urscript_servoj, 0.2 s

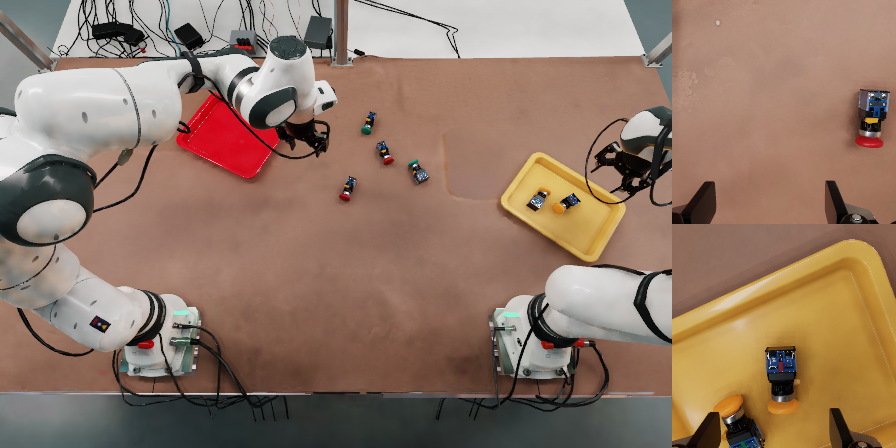R joints -19 -10 -12 -150 0 140 31, 370 -741 167, 0 0 -100, -88 -48 0, 72. L joints -28 15 -17 -111 6 126 -29, 443 111 211, 0 -2 -100, -33 -95 1, 73. Camera -76 14 1034, 34 1 -94, 1 -100 -1
servoj([-0.3312, -0.1709, -0.2140, -2.6103, -0.0051, 2.4467, 0.5489]) # right
rq_move(45) # right
servoj([-0.4950, 0.2532, -0.2894, -1.9369, 0.1123, 2.1968, -0.5047]) # left
rq_move(44) # left

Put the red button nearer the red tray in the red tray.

servoj([-0.3262, -0.1726, -0.2181, -2.6052, -0.0082, 2.4397, 0.5534]) # right
rq_move(43) # right
servoj([-0.6069, 0.4600, -0.3009, -1.7789, 0.2041, 2.2131, -0.6046]) # left
